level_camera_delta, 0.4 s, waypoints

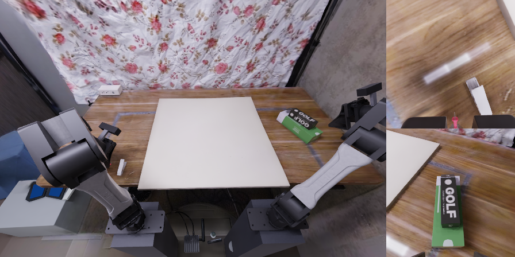R 611 481 483, -33 62 71, 91 0 42, 67. L -385 591 350, 15 97 21, 90 -4 -44, 4. Camera 634, -1 72 69, 100 2 0

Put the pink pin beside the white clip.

R500500500500500500501 L480529511509510503496
